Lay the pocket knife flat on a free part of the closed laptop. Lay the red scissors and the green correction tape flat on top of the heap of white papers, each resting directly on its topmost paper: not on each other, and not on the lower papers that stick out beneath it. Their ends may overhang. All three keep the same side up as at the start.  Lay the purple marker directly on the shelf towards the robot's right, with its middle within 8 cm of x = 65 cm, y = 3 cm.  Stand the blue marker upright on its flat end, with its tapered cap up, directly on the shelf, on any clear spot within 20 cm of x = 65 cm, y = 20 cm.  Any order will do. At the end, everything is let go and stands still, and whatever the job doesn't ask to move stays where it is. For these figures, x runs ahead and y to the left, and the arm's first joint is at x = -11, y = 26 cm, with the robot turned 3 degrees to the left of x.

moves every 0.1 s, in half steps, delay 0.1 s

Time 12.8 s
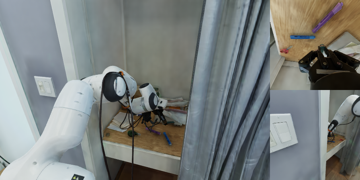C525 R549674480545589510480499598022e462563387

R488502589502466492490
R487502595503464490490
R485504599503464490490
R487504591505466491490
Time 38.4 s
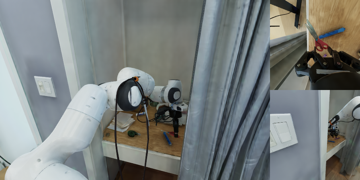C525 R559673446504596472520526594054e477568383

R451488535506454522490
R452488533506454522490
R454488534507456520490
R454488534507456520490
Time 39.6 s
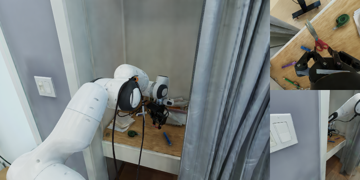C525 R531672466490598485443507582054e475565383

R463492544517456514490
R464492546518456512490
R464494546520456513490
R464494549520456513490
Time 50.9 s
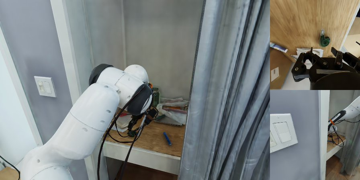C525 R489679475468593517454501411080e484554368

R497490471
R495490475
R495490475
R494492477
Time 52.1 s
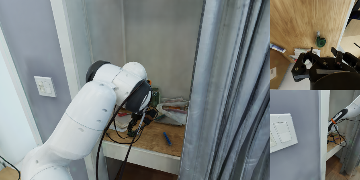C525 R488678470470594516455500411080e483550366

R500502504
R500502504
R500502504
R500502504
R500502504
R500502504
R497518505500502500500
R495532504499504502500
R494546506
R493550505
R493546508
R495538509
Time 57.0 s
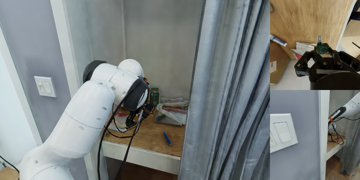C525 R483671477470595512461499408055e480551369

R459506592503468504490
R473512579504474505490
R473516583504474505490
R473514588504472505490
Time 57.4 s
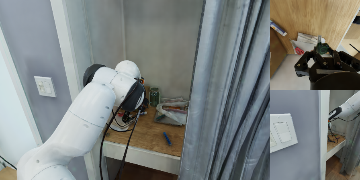C525 R477669486469595507473499404055e478556375

R468512597504468505490
R477510581504476505490
R481520574504478505490
R486528568503478506490
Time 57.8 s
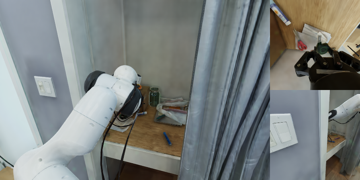C525 R471669496468595503485498401055e475565382

R496526553504484505490
R501538544504490505490
R506544531504494505490
R507546524504494505490
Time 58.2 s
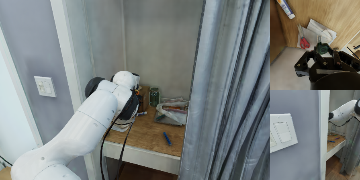C525 R469672501467594501491498400055e473573387

R507540520505496503490
R507534517504496502490
R505530516
R505528516504496502490
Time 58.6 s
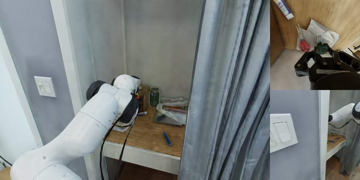C525 R469677502467594501492498400055e473577389

R506528515505496503490
R507530513505496503490
R509528514506496501490
R508522515506498501490
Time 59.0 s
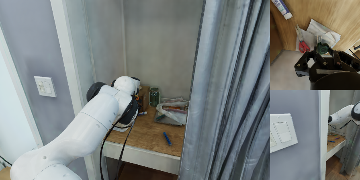C525 R469680502466594500492497400055e473579389

R507516517506498501490
R508512518506498501490
R508512518506498501490
R507512517506498501490
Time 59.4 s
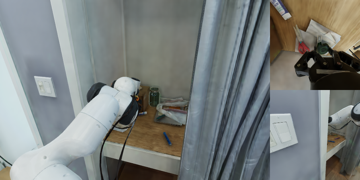C525 R469681502466594500492497400055e473580390

R505512516506498501490
R502510513
R501504507
hold
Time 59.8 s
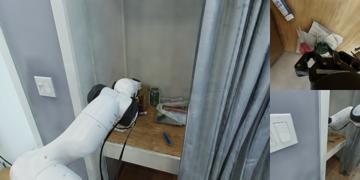C525 R470683504466594502494499400055e473582390

hold
R498496499
R496498498
R496498498
R496498498
hold
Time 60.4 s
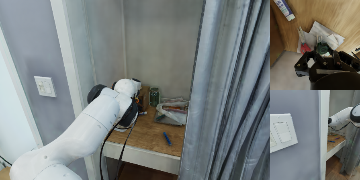C525 R470683504466594502493500400055e473582390

hold
hold
hold
R501498498500500500515
R501498498500500500515
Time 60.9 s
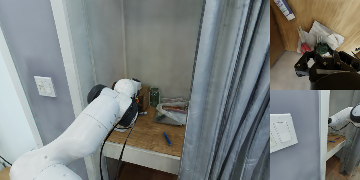C525 R469682504466594502493500400055e473582390

R501498498500500500515
R502496496498500499507
R502472496
R502448496
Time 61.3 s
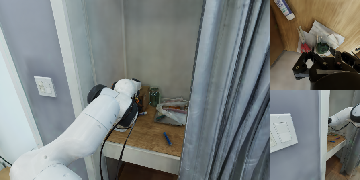C525 R469682504466594503493500400069e473582390

R517428486495506497500
R530416473490510497500
R552436455481522494500
R571460441473534490500
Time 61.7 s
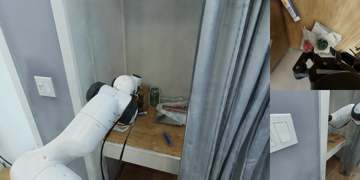C525 R472674505467594504491501400069e473578389

R579484434470540488500
R581498430469542486500
R556502442476532489500
R556500442476534489500
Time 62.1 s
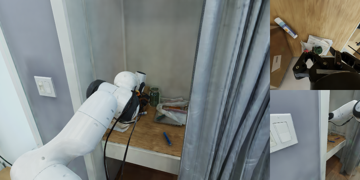C525 R485671499473596498473491404069e474575387

R560498439474536488500
R551496448478530490500
R559496446477532488500
R564498444476536485500
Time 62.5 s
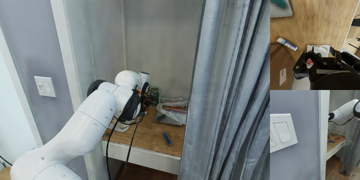C525 R494671493477597494458484411069e475574386

R553498452480530487500
R559500450479532484500
R565502447477534483500
R555500453481530485500
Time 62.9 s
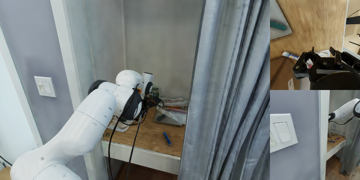C525 R503672487481598490444481420069e476573386

R562502452480532482495
R568502450479534480495
R555502457480530482500
R561504455481532481495
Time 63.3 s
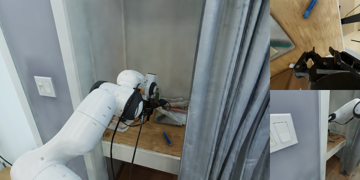C525 R513673481486598485431480431064e477573385

R566506454479534480495
R556508460483530482500
R563510459483532482500
R568516457482534479500
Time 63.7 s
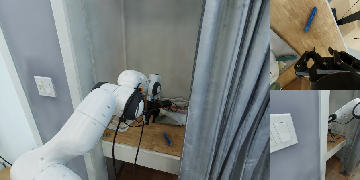C525 R523673475491598481420481444059e478573385

R558516463483530482500
R562520461484532480491
R564524462483534477491
R558522465484530480494
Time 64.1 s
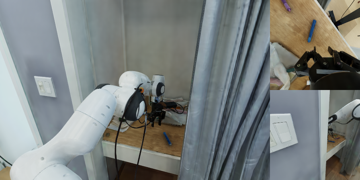C525 R532673469496597476411486458053e479575384

R554522468485528481500
R547520471487524482500
R544520474489522483500
R537518477488520484500
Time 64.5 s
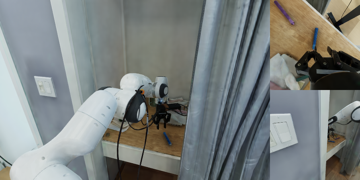C525 R541675464500596473405492470050e481578385

R531516480489518487500
R519516485490514490500
R516516488491512491493
R517516486491510491493
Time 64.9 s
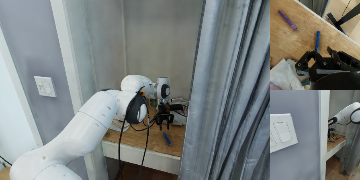C525 R545676462502596471403495476049e481579385

R518514484491510491500
R520514484491512491500
R520514484491512491500
R515516485490510493500
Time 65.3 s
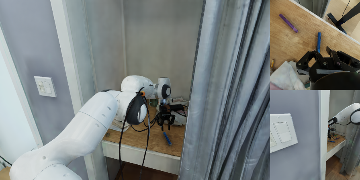C525 R547676461504595470402497480043e481580385

R511516488492508493500
R506514489492506493500
R505514491491504495500
R504512493493504496500
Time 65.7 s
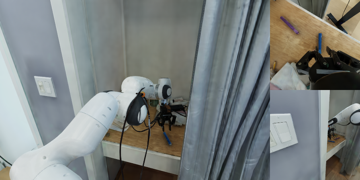C525 R548676461504595469402499482043e482581385

R502512492493504496500
R503512495495504497500
R500510496
R500504500
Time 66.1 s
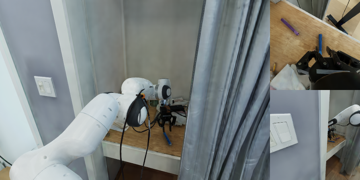C525 R549677460505594466401500483043e482583385

hold
R499498502
R497498501
hold
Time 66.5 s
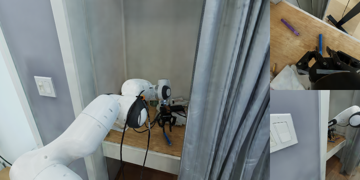C525 R549678460506594466401500484043e482585386

hold
hold
hold
hold
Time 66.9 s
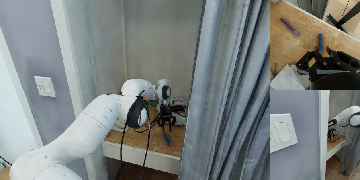C525 R549678460505594466401500484043e482585386

hold
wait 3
R497514496
R497528496
R497540496
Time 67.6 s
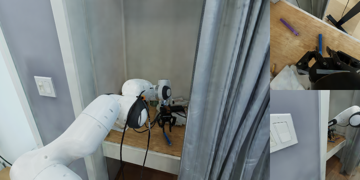C525 R548678459505594466401499484043e482585386

R501544498
R504542502
R505536503
R506526506
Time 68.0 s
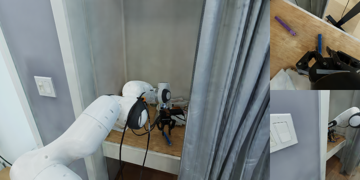C525 R547684458504593465401498484043e482586386

R508522507
R508522507
R508524507
R508526507
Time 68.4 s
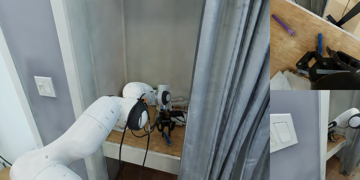C525 R547686458504593465401498484043e482588386

R508522507
R510516507
R510510507
R509506509
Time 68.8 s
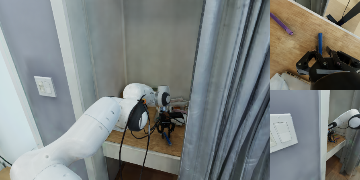C525 R547689457504593465401498484043e483589386

R509506509
R509506509
R508506507
R507504504
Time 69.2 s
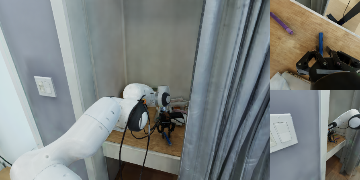C525 R548689458504594466401499484043e483589386

R505502503
hold
hold
hold
hold
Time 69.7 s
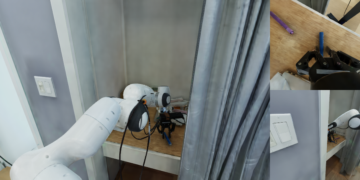C525 R548690458505594466401499484043e483589386

hold
hold
hold
hold
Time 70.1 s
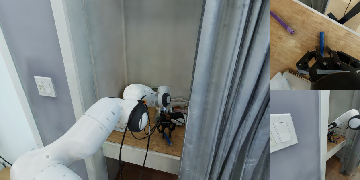C525 R549690459505594467401500484043e483590386

hold
hold
R496500498498498499460
R496500498498498499460
R496500498498500499461
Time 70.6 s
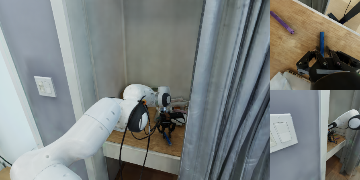C525 R549690459505594467401500484034e483590386

R497500496500500500471
R499498497500500500481
R499498497500500500483
R499474497500500500484
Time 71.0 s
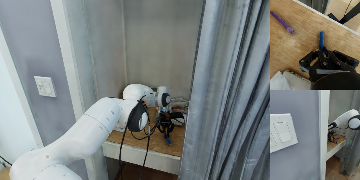C525 R549690459506594466401500483017e482589386

R499450497500500500484
R509424500500504496490
R517406502501508494490
R515420501502516483490
R512444499504524475490
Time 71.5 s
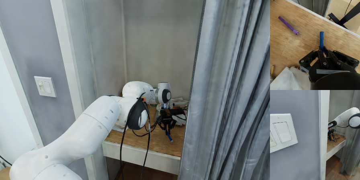C525 R551682460508594468401504486017e482586386

R505468498505530469490
R502482496509532466490
R503486495511534463490
R507482492513534464490
